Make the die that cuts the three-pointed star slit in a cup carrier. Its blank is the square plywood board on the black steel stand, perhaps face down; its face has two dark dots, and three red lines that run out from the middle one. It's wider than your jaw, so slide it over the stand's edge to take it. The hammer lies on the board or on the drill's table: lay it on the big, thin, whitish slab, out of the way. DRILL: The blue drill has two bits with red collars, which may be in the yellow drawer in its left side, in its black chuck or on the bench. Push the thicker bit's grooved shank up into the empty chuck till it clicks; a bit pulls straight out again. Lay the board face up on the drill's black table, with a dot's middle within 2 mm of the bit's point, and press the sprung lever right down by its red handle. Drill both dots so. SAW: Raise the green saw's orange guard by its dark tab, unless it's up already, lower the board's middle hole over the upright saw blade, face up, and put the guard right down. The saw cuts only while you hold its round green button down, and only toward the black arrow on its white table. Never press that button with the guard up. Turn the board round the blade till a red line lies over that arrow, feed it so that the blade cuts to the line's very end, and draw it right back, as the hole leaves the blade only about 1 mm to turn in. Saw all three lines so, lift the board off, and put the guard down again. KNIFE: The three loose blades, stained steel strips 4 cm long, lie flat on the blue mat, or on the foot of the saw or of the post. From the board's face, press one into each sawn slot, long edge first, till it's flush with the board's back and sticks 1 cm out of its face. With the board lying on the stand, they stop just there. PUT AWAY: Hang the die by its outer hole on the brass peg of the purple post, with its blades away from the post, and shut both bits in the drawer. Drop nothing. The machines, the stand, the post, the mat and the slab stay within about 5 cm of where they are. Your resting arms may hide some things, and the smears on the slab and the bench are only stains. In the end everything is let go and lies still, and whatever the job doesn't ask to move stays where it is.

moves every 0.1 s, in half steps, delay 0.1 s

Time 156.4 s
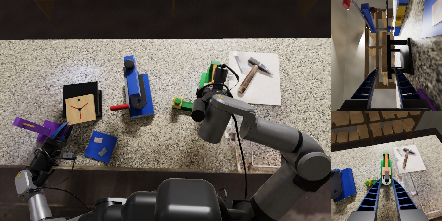C573 R541700331514576563598500478031e589655262 L380744309549500587500600500045e386722200

L507496509
hold
hold
hold
L500500502500502502460
L500500500500502502460
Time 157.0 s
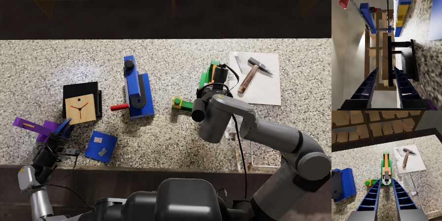C573 R541700331514576563598500478031e589655262 L383743312550500587500600500038e386723202

L500500500500500500469
L500502500498500500487
L500502500498500500487
L500502498500500500487
L500496498
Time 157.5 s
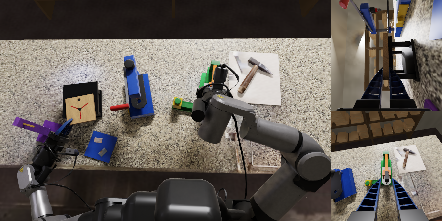C573 R541700331514576563598500478031e589655262 L383743312550500586500600500014e386722202

L500490498
L500486498
L502484500
L504484498
L506486495
L509486491
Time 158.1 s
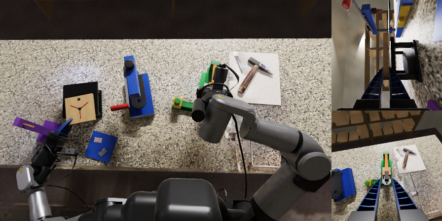C573 R541700331514576563598500478031e589655262 L384740312550500586500600500014e385721200

L513486489
L515486489
L515486489
L507490493
L502494496
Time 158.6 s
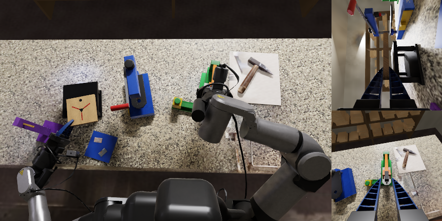C573 R541700331514576563598500478031e589655262 L387737309550500586500600500014e386720196

L498496500
hold
hold
L504498500e500498498
L522498502504500502490e501498490
L550502499506502503490e504496482
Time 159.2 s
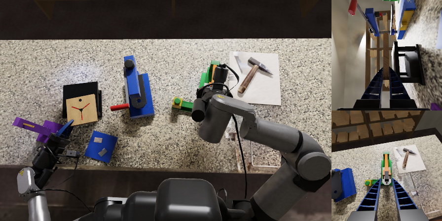C573 R541700331514576563598500478031e589655262 L388737310550499587499600501014e386719195

L574504497506502503490e506496475
L590510492504502502490e509494467
L603510484504502500490e511490465
L610512478e511488463
L614512471498500496490e513486463
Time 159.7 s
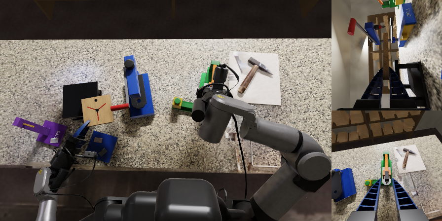C573 R541700331514576563598500478031e589655262 L411738308550496586496600507014e388717188

L611510466493500495490e513486463
L603506464491502495490e513486467
L587504466491502495490e512488473
L568502472494502497490e508490479
L542500480e505492486
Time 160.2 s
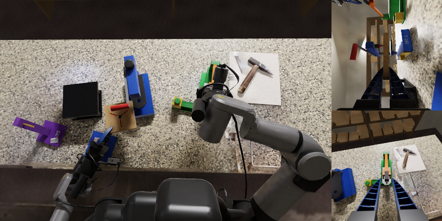C573 R541700331514576563598500478031e589655262 L433740301550499586499600501014e390714181

L517498490e503496494
L504500496
hold
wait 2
L504504504
L507508509
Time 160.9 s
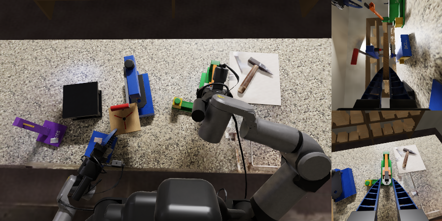C573 R541700331514576563598500478031e589655262 L437740299551500586500600500014e391714180

L505506512
L505504510500500500490
L505502508e512524497
L503502510e516528497
L506498520
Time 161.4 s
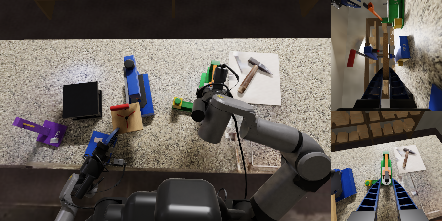C573 R541700331514576563598500478031e589655262 L438742301551501586500600499014e392718181

L512498525
L510496517
L510496517
L514500523e505526516
L512498517e507524511
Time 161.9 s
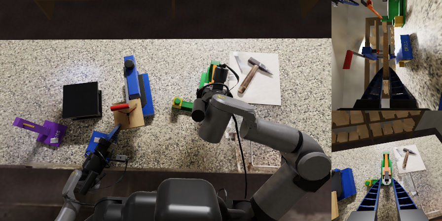C573 R541700331514576563598500478031e589655262 L441742306551501586500600499014e392723184

L510496517
L510498523
L510498517
L510498517
L512500523
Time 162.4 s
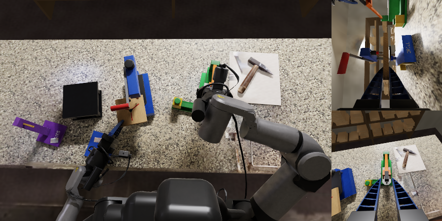C573 R541700331514576563598500478031e589655262 L443742310551500586500600500014e393726187

L512498517
L511498515
L510500519
L510498519
L510498517
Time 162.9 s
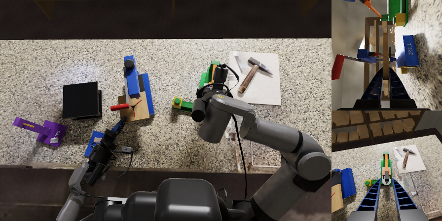C573 R541700331514576563598500478031e589655262 L446742315551500586500600500014e392729192

L509500515
L509500515
L507500513
L507498513
L505498512
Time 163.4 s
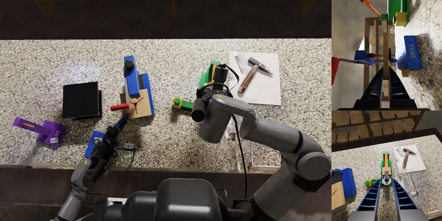C573 R541700331514576563598500478031e589655262 L448742318551500586500600500014e392731195

L505498512
L505498510
L505498510
L505498510
L505500510
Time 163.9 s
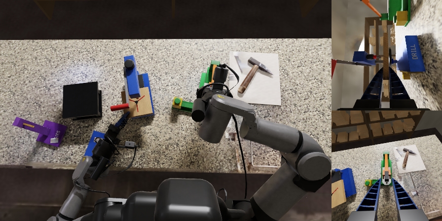C573 R541700331514576563598500478031e589655262 L450742320551500586500600500014e392732198

L505500510
L503500508
L503500508
L505502508
L503500506
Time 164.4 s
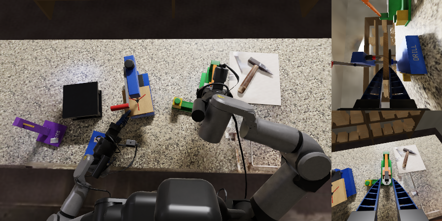C573 R541700331514576563598500478031e589655262 L450743322551500586500600500014e393733200

L503500506
L503502508
L505502508
L503502506
hold
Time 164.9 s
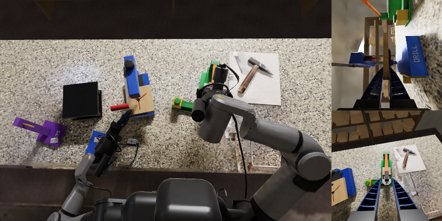C573 R541700331514576563598500478031e589655262 L451743323551500586500600500014e393734201

hold
hold
L498500502500500500517
L498500500500500500517
L498500500500500500514
hold
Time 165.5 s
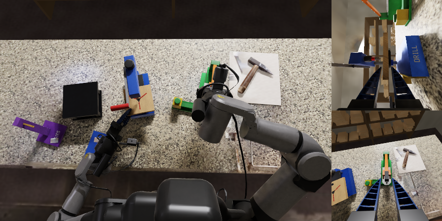C573 R541700331514576563598500478031e589655262 L451743323551500586500600500029e393734201

hold
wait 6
L491502487e499494486
L474502458e498478452
L462502433e499466428
L467502443e500468438
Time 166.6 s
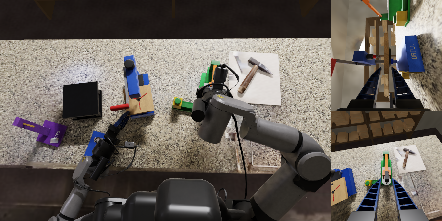C573 R541700331514576563598500478031e589655262 L447743316551499586501600501029e393732196

L483504471e501482470
L497500492
hold
hold
hold
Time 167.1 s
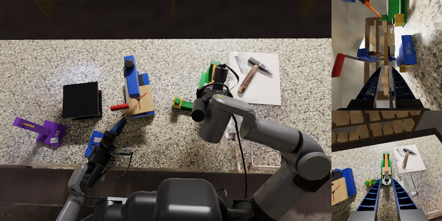C573 R541700331514576563598500478031e589655262 L445743313551500586500600500029e393728190

L498496504498498498500e498498502
L487486515495494492500e497498506
L473472531495490486500e495500514
L462456544492486479500e492502523
L453444553489484471500e489500529
L449432557487484463500e487500533
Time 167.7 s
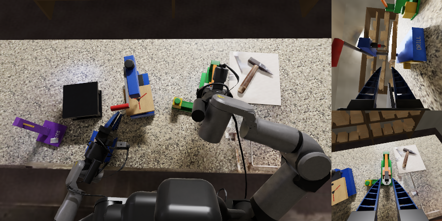C573 R541700331514576563598500478031e589655262 L438737319543500590514599494029e391728193

L449426559486482457500e487498537
L455420554484484453500e488498541
L462418548481488450500e486494543
L475416538479492448500e486492543
L488416527479494446500e488490543
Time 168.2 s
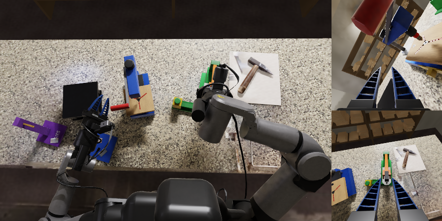C573 R541700331514576563598500478031e589655262 L425718334529502596560578480029e388726203

L503418516477500446500e488486543
L518424502475504448500e488486541
L531426491475508452500e490484541
L542432480476512458500e489484537
L547440469474514462500e491482535
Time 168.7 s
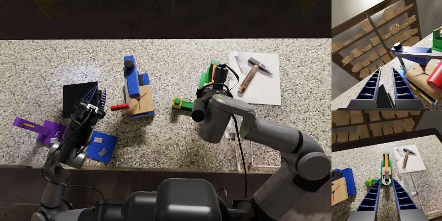C573 R541700331514576563598500478031e589655262 L429703334534510593585539464029e385723212

L551448463477514468500e493484531
L550454459480514476500e494484527
L544464458480514482500e496486522
L537470462485512485500e496488518
L527478471489508491500e497492512
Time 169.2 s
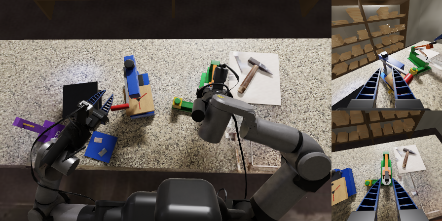C573 R541700331514576563598500478031e589655262 L441693324549520585585508449029e383719219

L516488482496504496500e499496508
L507494493e500500502
hold
hold
hold
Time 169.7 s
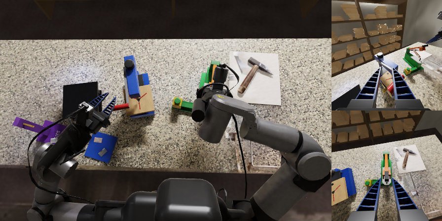C573 R541700331514576563598500478031e589655262 L444690321552521583584504446029e383719220

hold
L512520497496502498500e502506500
L535556493490508499500e506516499
L543566490488510501500e508518499
L524538494492504501500e504510500
L506510497
hold
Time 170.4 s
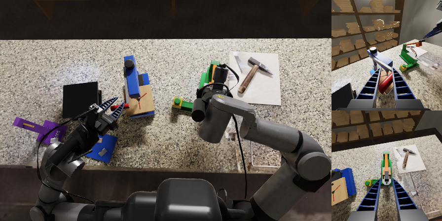C573 R541700331514576563598500478031e590655262 L450700319555526579582500443029e384721220

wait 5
R500500502e502502500
R503498512504500500500e504504500
R506494524510498499500e506506501
R507494533512496497500e508510501
R510492541516494495500e508512503
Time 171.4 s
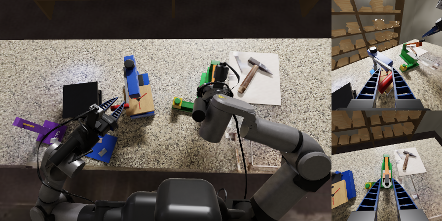C573 R542699335514573567598500479031e590656262 L450700319555526579582500443029e384721220

R511488551520494494500e508516503
R513486555521494492500e511518505
R514482559525492490500e513520505
R514478561527490489500e514522503
R514474559529488487500e516524503
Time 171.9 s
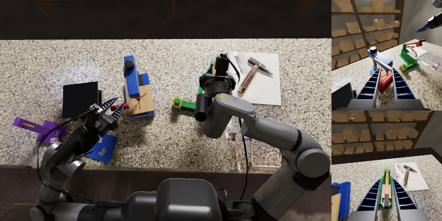C573 R545693349514556582599497485031e592660263 L450700319555526579582500443029e384721220

R513470557531488483500e516526503
R509466553530486481500e516528503
R505464550532484479500e516528503
R502462542534484477500e516528501
R497464534532484473500e516528501
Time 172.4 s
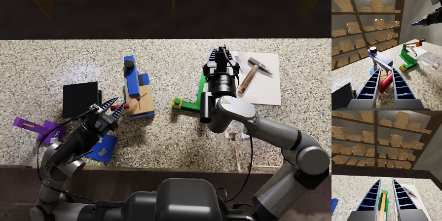C573 R547680365508522597598480496031e597667263 L450700319555526579582500443029e384721220

R492466527531484471500e516528499
R488466517531484471500e516528499
R483470510529484469500e518530496
R478474502529484467500e518528494
R471478495529484467500e518526494
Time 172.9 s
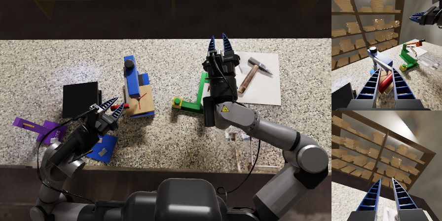C573 R542668369495491599589454500031e601673263 L450700319555526579582500443029e384721220

R469486489527484467500e515526493
R466492483523484468500e515524493
R468498479521486468500e515522493
R468498477521488470500e513522493
R468504477520488472500e511520493
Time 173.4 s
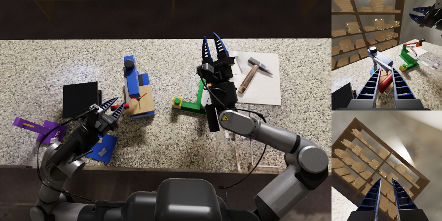C573 R534664365478473594573432498031e604679261 L450700319555526579582500443029e384721220

R470506477518488476500e509516493
R474510476516492478500e509514493
R478514480512494481500e508512495
R478514484508494483500e508510495
R487510487505496487500e506508495
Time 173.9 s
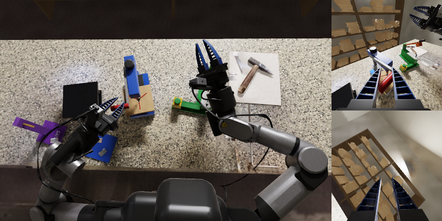C573 R526665359463465586558419492031e606682260 L450700319555526579582500443029e384721220

R493506493503498494500e504504496
Re502502498
hold
hold
hold
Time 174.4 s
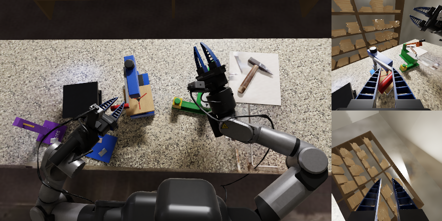C573 R525666358461465585554417490031e606685260 L450700319555526579582500443029e384721220

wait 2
R488524499499498494500e498508502
R455586492496492480500e491528511
R414670478493486463500e480556522
R381736449491478451500e472580525
R363766410491468447500e466594521
R364760374493464450500e465598511
